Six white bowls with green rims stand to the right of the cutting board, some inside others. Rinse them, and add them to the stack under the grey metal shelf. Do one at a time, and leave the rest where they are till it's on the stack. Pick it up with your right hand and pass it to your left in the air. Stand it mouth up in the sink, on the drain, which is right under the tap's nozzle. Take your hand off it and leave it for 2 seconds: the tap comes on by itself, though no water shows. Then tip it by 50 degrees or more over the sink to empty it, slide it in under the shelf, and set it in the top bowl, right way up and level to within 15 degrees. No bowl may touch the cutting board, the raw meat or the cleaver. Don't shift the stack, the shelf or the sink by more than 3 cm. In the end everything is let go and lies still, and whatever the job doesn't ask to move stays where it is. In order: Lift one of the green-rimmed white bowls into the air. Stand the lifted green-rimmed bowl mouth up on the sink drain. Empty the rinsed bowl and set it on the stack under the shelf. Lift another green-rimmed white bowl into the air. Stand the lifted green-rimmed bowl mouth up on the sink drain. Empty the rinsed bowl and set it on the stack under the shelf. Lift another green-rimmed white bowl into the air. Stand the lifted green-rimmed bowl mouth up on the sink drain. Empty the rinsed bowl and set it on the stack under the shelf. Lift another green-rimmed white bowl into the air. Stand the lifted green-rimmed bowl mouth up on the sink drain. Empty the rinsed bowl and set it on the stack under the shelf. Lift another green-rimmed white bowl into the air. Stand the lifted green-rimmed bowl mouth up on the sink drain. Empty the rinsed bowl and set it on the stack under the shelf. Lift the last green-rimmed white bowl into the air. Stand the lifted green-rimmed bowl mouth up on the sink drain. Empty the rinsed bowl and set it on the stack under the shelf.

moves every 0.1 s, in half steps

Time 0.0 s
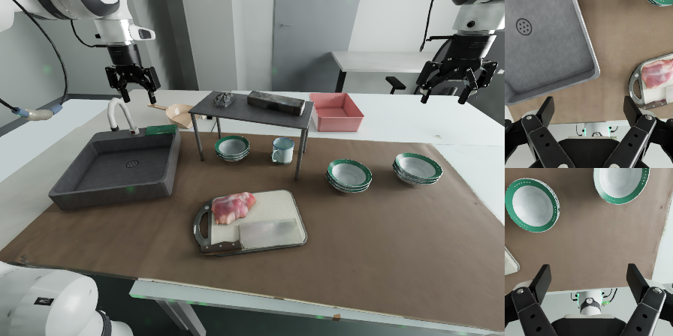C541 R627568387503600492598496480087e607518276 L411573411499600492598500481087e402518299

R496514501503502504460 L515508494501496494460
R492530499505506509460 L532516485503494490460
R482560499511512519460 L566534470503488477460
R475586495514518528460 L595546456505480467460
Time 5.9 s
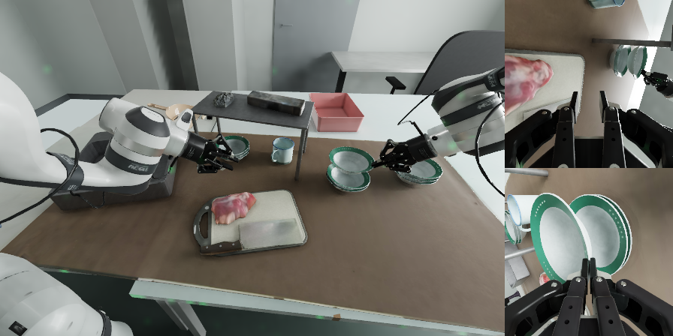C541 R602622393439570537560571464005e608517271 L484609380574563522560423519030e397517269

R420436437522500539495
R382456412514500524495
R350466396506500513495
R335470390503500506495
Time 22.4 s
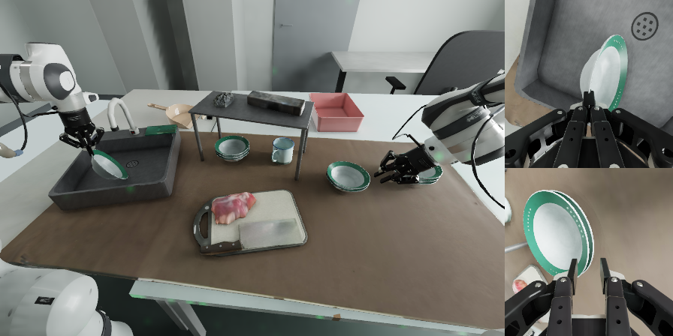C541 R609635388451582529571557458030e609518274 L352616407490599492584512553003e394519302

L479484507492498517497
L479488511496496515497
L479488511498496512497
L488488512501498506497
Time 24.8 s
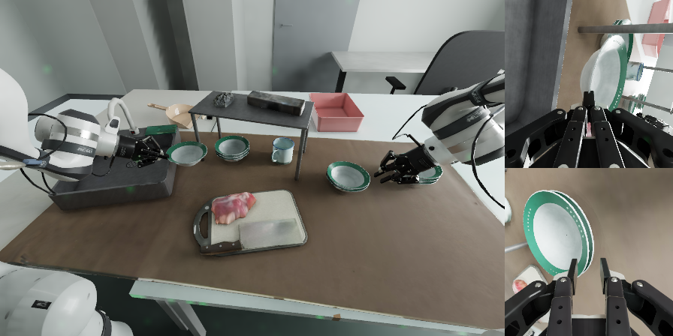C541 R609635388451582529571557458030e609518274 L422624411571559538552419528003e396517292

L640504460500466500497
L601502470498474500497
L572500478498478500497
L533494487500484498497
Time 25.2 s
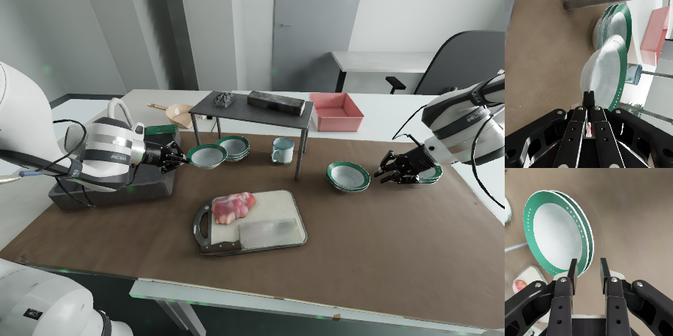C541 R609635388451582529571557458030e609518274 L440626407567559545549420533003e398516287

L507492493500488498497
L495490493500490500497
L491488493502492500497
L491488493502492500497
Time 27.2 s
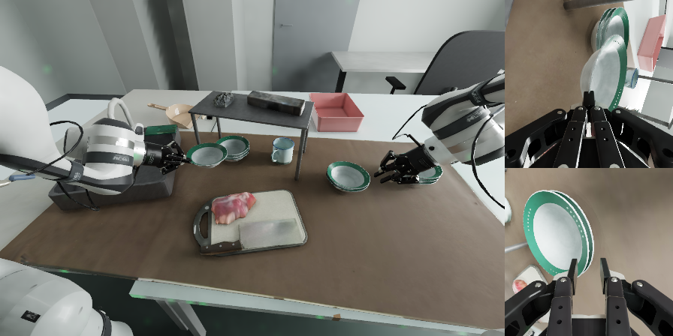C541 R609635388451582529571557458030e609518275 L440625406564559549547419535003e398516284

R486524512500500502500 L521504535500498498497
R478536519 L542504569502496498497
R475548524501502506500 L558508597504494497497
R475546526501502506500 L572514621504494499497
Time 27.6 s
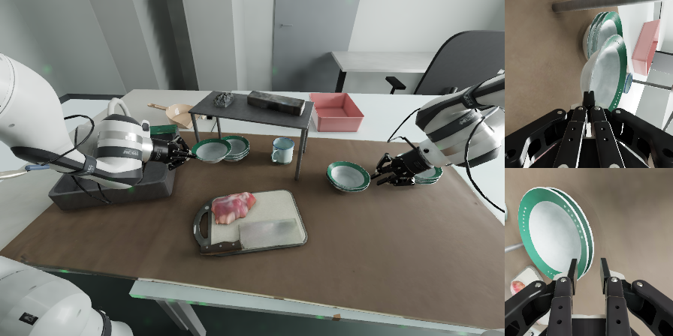C541 R606639388451583528570556457030e608518277 L445623413565556551543417536003e400517290

R480538527503500506500 L580520634506494501497
R486524526505500503500 L581524640506494501497
R490512526507500503500 L581526640506494501497
R493504521507498503500 L563542616506494501497
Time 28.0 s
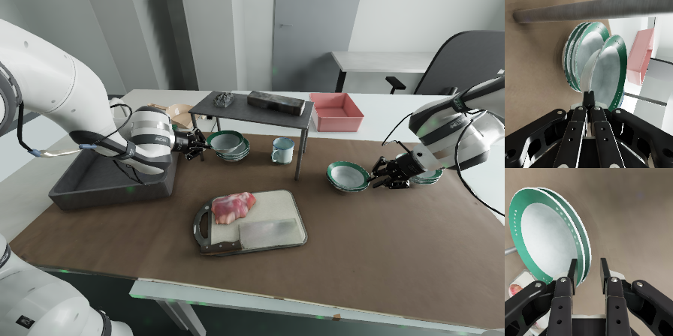C541 R605643389451583527570556456030e609520280 L457625431564555554540416537003e407521305

R493502519507498503500 L545556593507496503497
R492502517507498503500 L525556559505498503497
R492504515507498503500 L509548537
R494504513 L501530522
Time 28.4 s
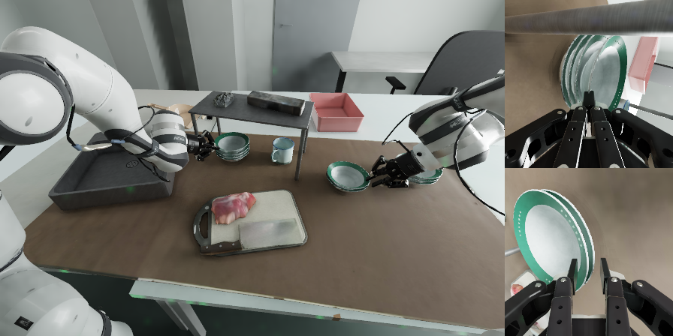C541 R604642390450582529569558457030e609520281 L462634438562555556540416537003e412526316

R495506511 L500518514
R499504506 L500506512
R503502504 L499502510
L499500508
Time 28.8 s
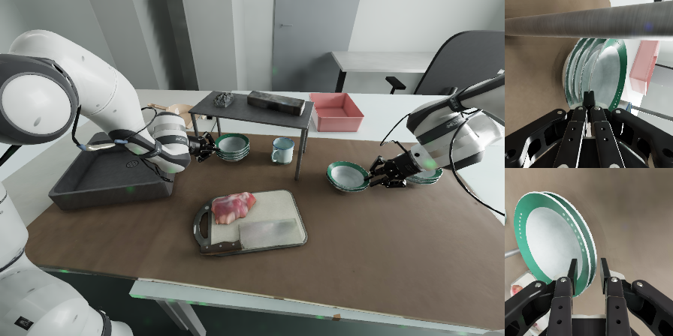C541 R604643392449581529570558458030e609520282 L462636439562555556540416537003e412527318

R502498500 L499500508
L499500508
L499500508
L499500508
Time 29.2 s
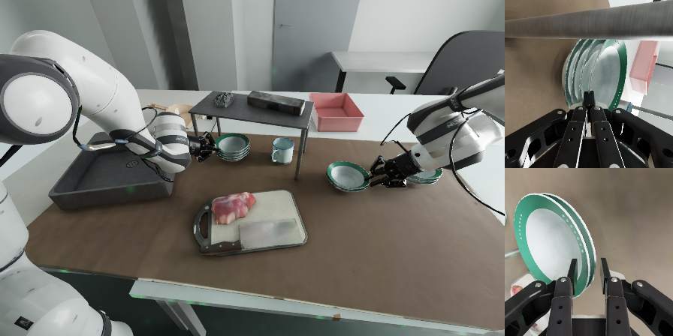C541 R604643392449581529569558458030e609520282 L462636439562555556541416536003e412527318

L499500506
L499498504502500500514
L498498500500500500513
L500498498500500500513
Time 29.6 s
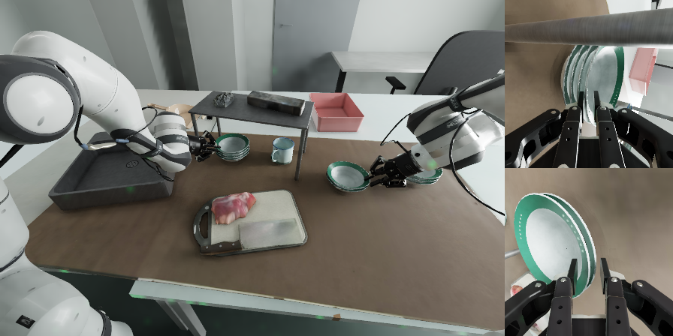C541 R604643392449581529569558458030e609520282 L462636441562554557541416535015e412527319

hold
L492496487
L485490482
L471478470
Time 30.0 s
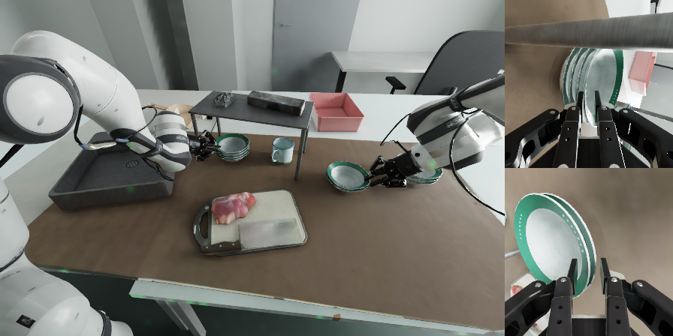C541 R604643392449581529569558458030e609520282 L461635441562554557541416535016e412527318

L459468455
L458462447
L462462443
L475470449
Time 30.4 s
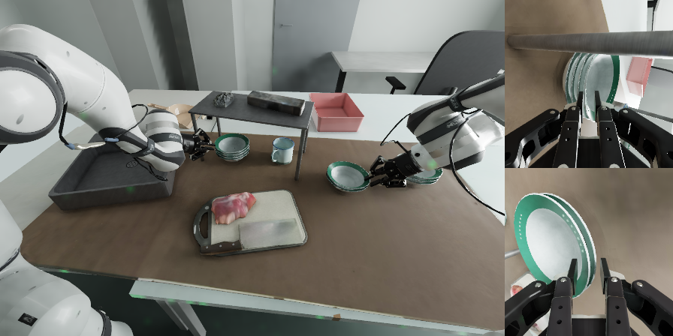C541 R604643392449581529569558458030e609520282 L456631438561553559540415535016e410525315

L486482458
L493490467496504499500
L496496472496504499500
L496498474496504499500
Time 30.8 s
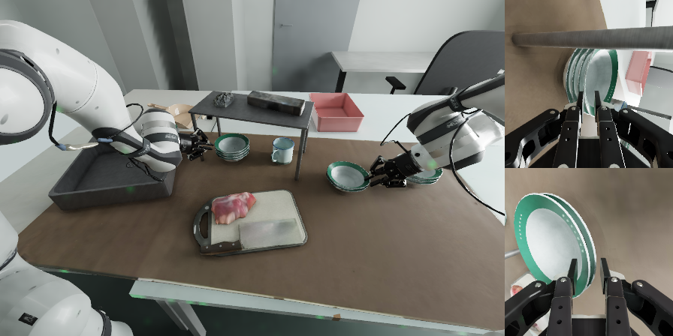C541 R604643392449581529569558458030e609520282 L455630437561553559541415535016e409523312

L497496476496504499500
L497494478
L496492484
L499494490
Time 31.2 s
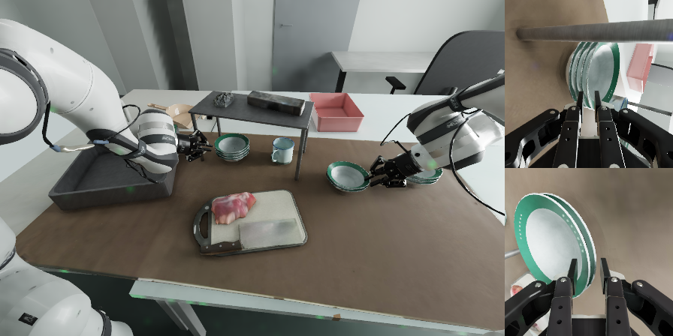C541 R604643392449581529569558458030e609520282 L455630434562554557541416535016e408523310

L501498496
L502500500
L504504501
L503504504
L503504504
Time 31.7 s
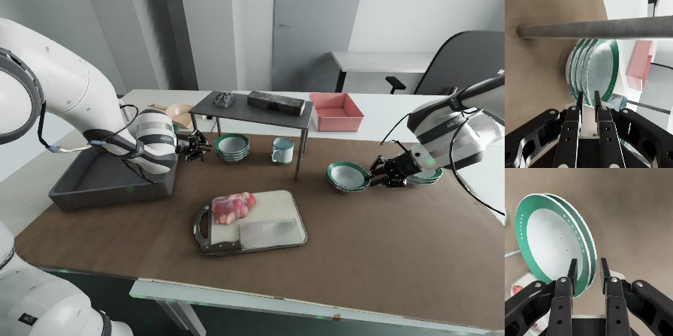C541 R604643392449581529570558458030e609520282 L455629433562554557540416535016e408522309

L503504504
L501504504
L501504504
L501504504
L501504504
L501504504
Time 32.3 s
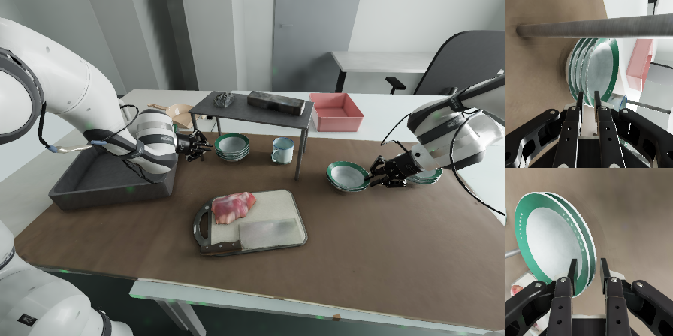C541 R604643391449581529569558458030e609520282 L455629433562554557541416535016e408522309

R500498500500500500470 L494498499
R500498500500500500470 L489492492
R500498500500500500471 L490484475500504502500
R500500500500500500487 L494474458498506502500
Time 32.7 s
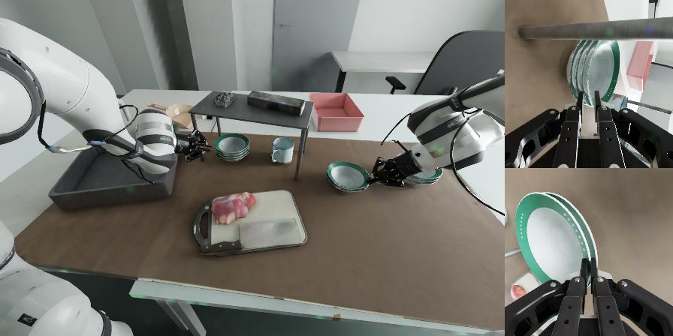C541 R604643392449581529569558458007e609520282 L454629433562555556541416535016e407522309

R500500500500500500493 L511464434498512502514
R500500500500500500493 L528454415498516502514
R500484500500500500493 L546450397498520502513
R500468500 L556448385498522502500
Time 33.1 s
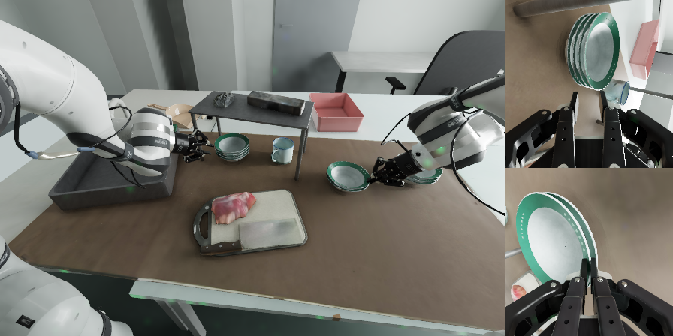C541 R604642392449581530569559458006e608520281 L458625424565557550546418534030e406519302

R500440498 L561448378498524502500
R502418498500500502493 L559448376499524504500
R503408495508500517494 L557450379499524504500
R505404495516498530495 L557452379499524504500
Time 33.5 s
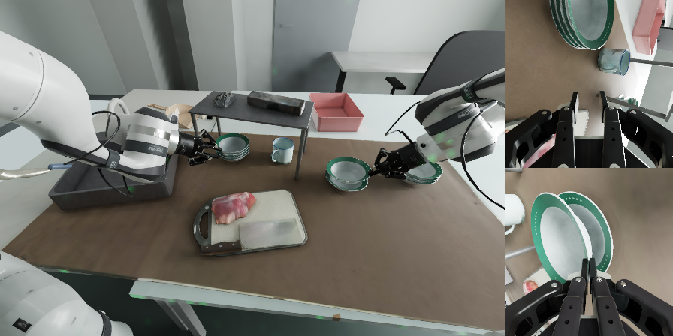C541 R602632392446578532566563459005e608518276 L468619409570559541551419529030e403517290

R487410482524500541495 L556452381499526504500
R465418469531500546495 L556454381499526504500
R423440444525500533495 L551456388499524504500
R388458425517500520495 L547458392499522506500
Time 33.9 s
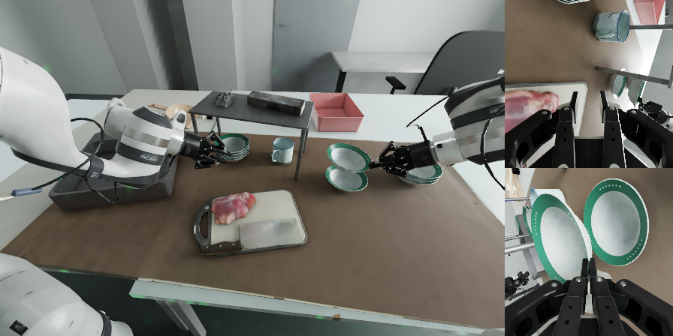C541 R596621388431560541550580467005e608516268 L478614394573561530556421524030e400516280

R360468413509500507495 L537464406501518506500
R346472409506500501495 L531468419501516504500
R341474418506502497495 L521474434503512504500
R342476428503504495495 L515480447502510502500
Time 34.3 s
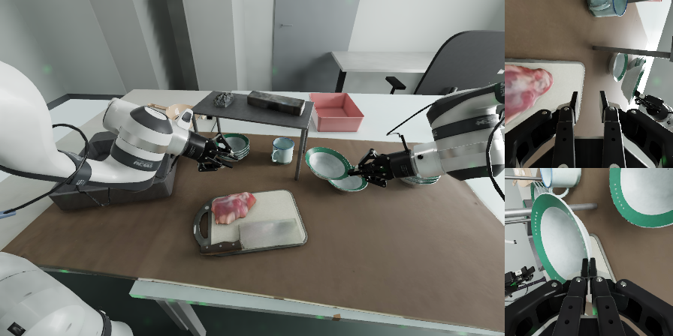C541 R572619377429557542548582470005e603515254 L484610384574563523559422520030e398516273

R342476454 L505486463502506502500
R341476476 L500490474
R339478505 L495492482
R338480525 L496494486
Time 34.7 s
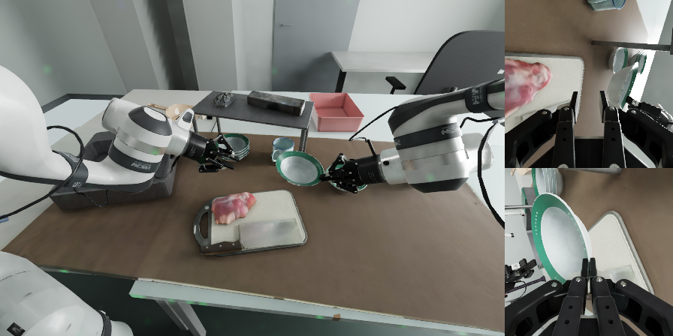C541 R547616370431558543550581470005e600515246 L485609381575563522560422519030e397517271

R348480542500504502495 L496494486
R356484555 L496494486
R385494557 L496494486
R409500555 L495494491
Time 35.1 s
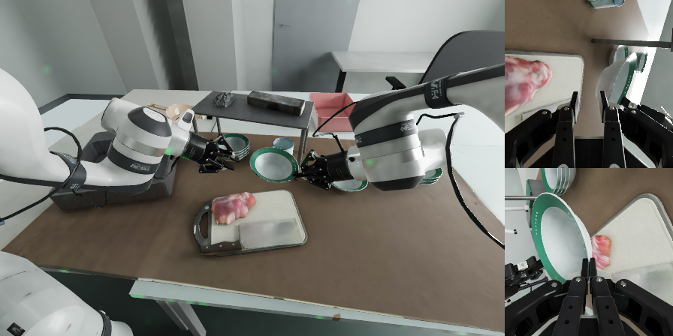C541 R528613372431558544550582471005e598515251 L485609380575563522560422519030e397517270

R442504549 L493496497
R465502541 L494498501
R479498535 L495500505
R484496529 L497502507
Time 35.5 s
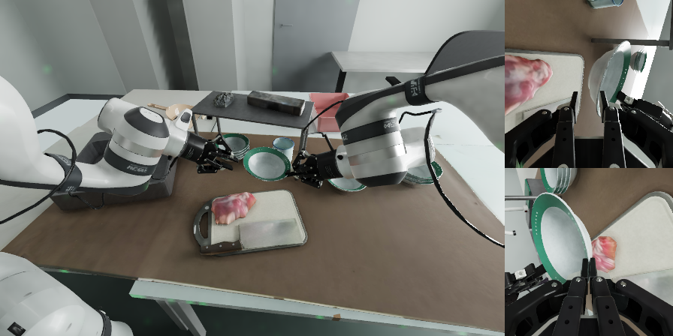C541 R524614374431558544549582470005e596515256 L484608379574563523560422518030e396517268

R486494526 L501502504
R485496522 L503502504
R488500516 L504502501
R491504509 L503502504
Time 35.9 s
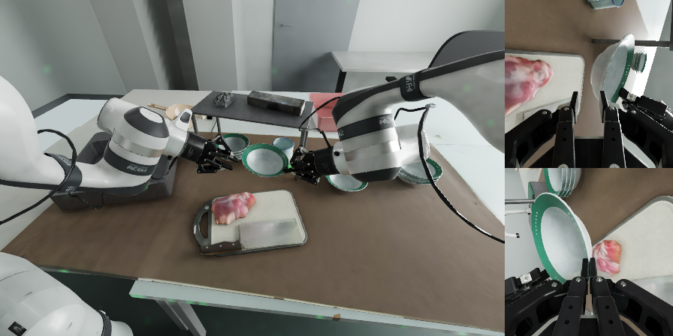C541 R523613377431557544548582469005e596515258 L484608379574563523560422518030e396517268

R496504503 L503502504
L503502504
R501498496 L503502504
R501496496 L503502504
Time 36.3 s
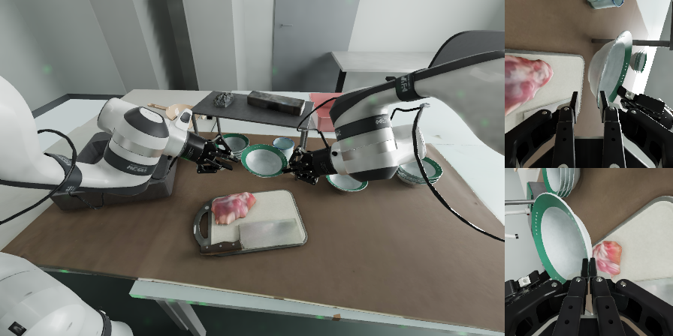C541 R522614378431558544548582469005e596515260 L484608379574563523560422518030e396517268

R501496496 L503502504
R503496495 L503502504
R503496495 L503502504
R503496495 L503502504
R503496495 L503500504
R503496495 L503500504
R503496495 L503498504
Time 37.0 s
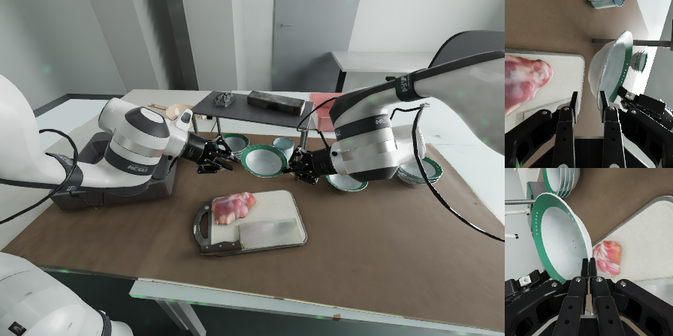C541 R522614378431558544548582469005e596515260 L484609379574563522560422518030e397517268

R503496495
R503496495
R503498495
R503500495
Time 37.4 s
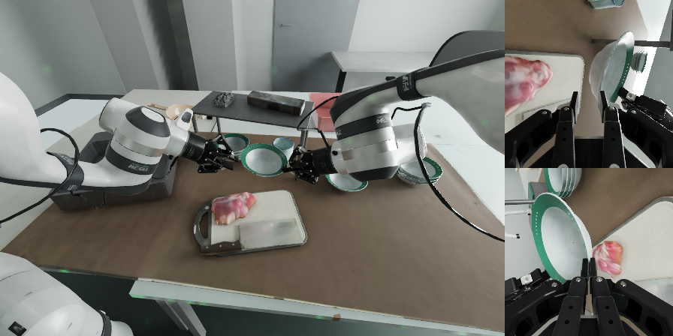C541 R522613378431557545548582469005e596515259 L485608380574563522560422518030e397517269

R503502495
R501502496
hold
hold
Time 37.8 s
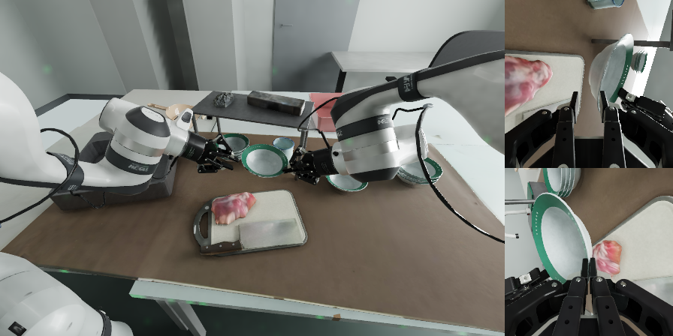C541 R523614377431557544548582469005e596515259 L485608380574563522560422518030e397517269

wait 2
L502496500503500506500
L504490501505500509500
L513488506509500519500
L520486509512498525500
L528500512509496519500
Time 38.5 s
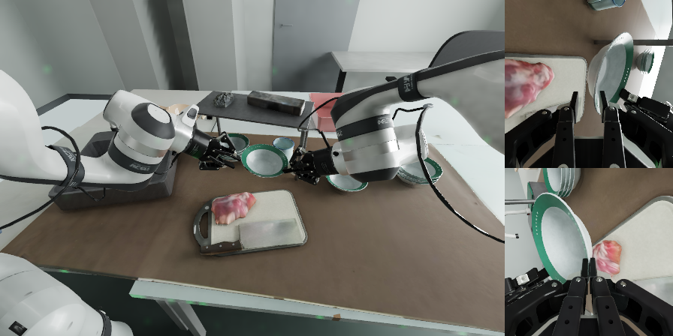C541 R523614377431557544548582469005e596515259 L487607380570568523566427515030e398517269

L533516516508496511500
L527526516505498507500
L521530519
L516520516
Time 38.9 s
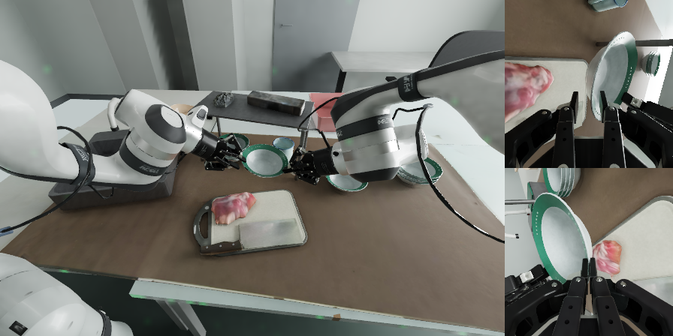C541 R523614377431557544548582469005e596515259 L490610381567570525569429515030e400517271

L512510512
L509504507
L507500505
L505498503504498499470
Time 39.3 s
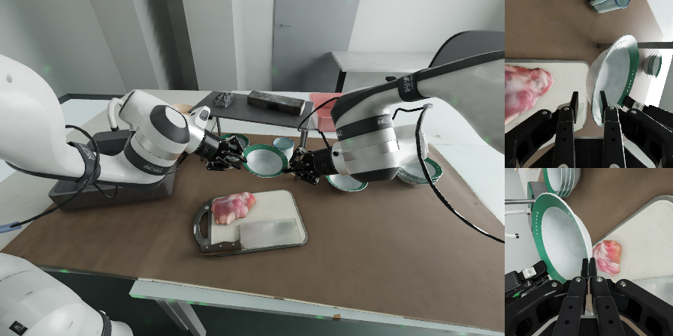C541 R522614377431557544548582469005e596515259 L490611382566571525570430515029e401516273

L506498501504498499470
L506500499502500498472
L504500499502500498487
L502502500500500500494
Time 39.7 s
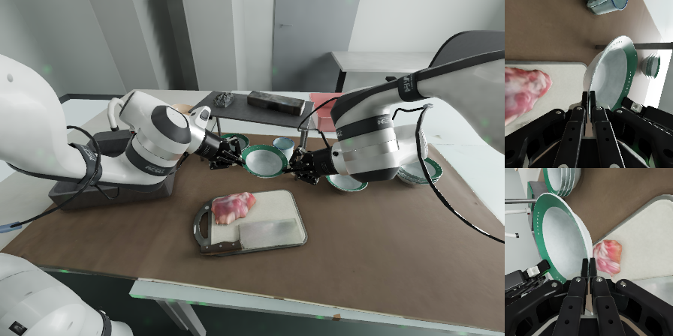C541 R522613377431557544548582469005e596515259 L491610383566570526569429514006e401516273

L502502498500500500494
R500500502500502500525 L502502498500500500494
R500500502500502500525
R500500502500502500525
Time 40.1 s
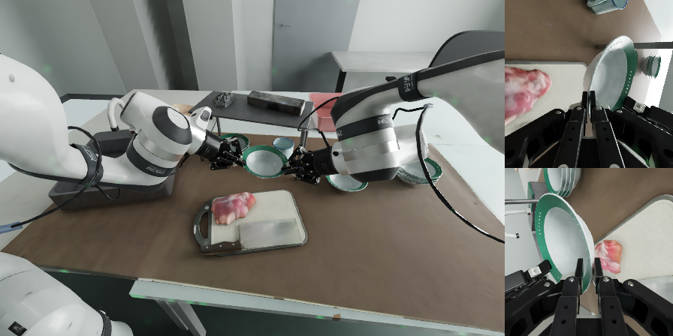C541 R522613377431557544548582469022e596515258 L492611382566570526569429514006e401516273

R500500502500500500513
R511494494 L477496507500496498494
R520488487 L460496514500494498494
R532480481 L421500523499488496494
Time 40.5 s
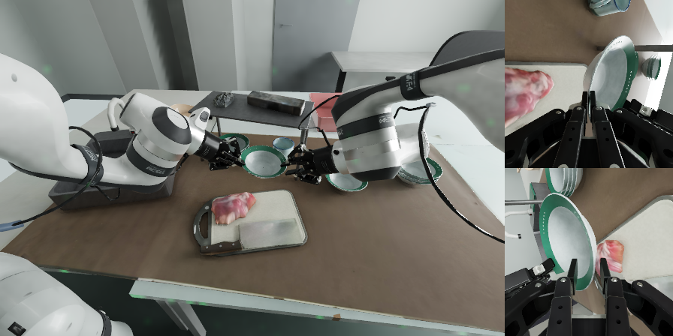C541 R523612377431557545547582469030e596515257 L489612384566570527569429516006e401516274

R541476474 L389502528499484496494
R553488476 L353502533501480496495
R562502481 L329498532501478494494
R587518490497496494500 L318494528501478492494
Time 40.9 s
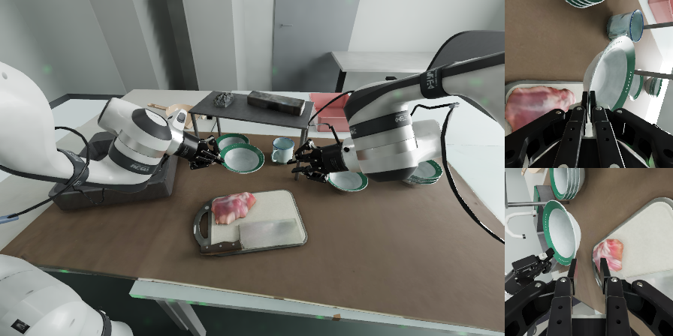C541 R528608376431556546547583469030e598515252 L469615392563570534566429524006e399516273

R607530499497496494500 L316492524501478490494
R636538505497496494500 L320492524501478490495
R657542508497496496500 L323492523501478490495
R669546506499494496500 L326494525499478490495
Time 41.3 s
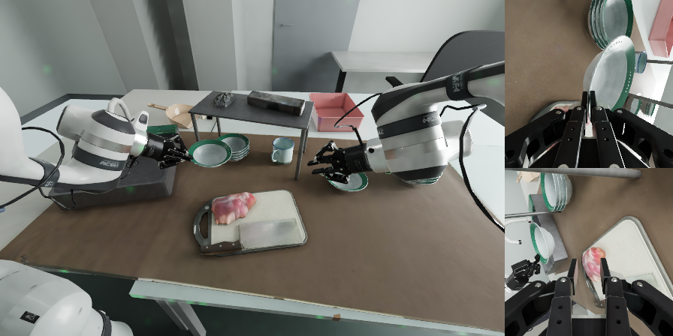C541 R546612378432557545547582467030e600515251 L441616399560567544559426533006e396517271

R673546506501492496500 L326496525499478490495
R671546506501492494500 L326498527499480492495
R669550506501492494500 L326502529499480494495
R667554511499492494500 L327506535497482494495
